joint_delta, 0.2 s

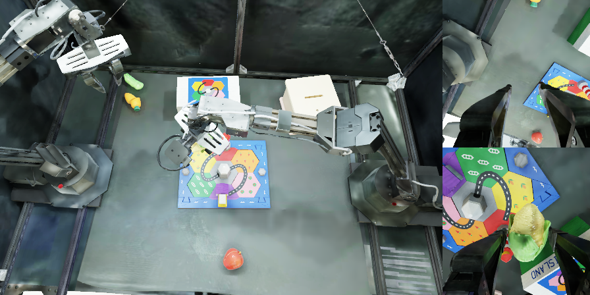R joints -7 39 -41 -4 84 -59, 84 86 136, 8 11 -99, 59 79 14, 47. L joints 48 -24 14 -1 100 -76, 158 314 281, 0 0 -100, 55 -83 0, 32. Camera -271 19 890, 41 1 -91, 5 -100 1

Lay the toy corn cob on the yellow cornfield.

R506518518497470518497 L500500500500500500501
